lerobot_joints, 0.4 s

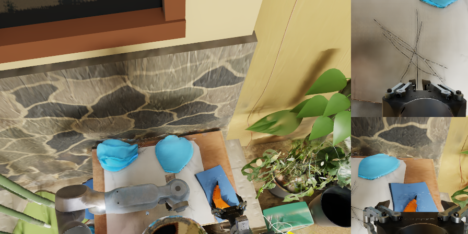R joints -112 78 32 124 7 -15 -2, 295 -222 108, 80 10 -59, 13 -99 1, 103. L joints 10 -69 64 -101 -139 -6 -81, 277 -18 38, 0 0 -100, 19 -98 0, 15. Camera 22 -5 1384, 47 -3 -88, -9 -100 -1
{"right_j1.pos": -112.2, "right_j2.pos": 78.5, "right_j3.pos": 32.1, "right_j4.pos": 123.6, "right_j5.pos": 7.3, "right_j6.pos": -15.5, "right_j7.pos": -1.8, "right_grip.pos": 100, "left_j1.pos": 9.9, "left_j2.pos": -69.1, "left_j3.pos": 63.6, "left_j4.pos": -100.9, "left_j5.pos": -138.6, "left_j6.pos": -6.0, "left_j7.pos": -80.6, "left_grip.pos": 15}

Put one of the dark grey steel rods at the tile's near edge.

{"right_j1.pos": -112.2, "right_j2.pos": 78.5, "right_j3.pos": 32.1, "right_j4.pos": 123.6, "right_j5.pos": 7.3, "right_j6.pos": -15.5, "right_j7.pos": -1.8, "right_grip.pos": 100, "left_j1.pos": 9.9, "left_j2.pos": -69.2, "left_j3.pos": 64.2, "left_j4.pos": -100.1, "left_j5.pos": -138.3, "left_j6.pos": -5.9, "left_j7.pos": -80.0, "left_grip.pos": 13}
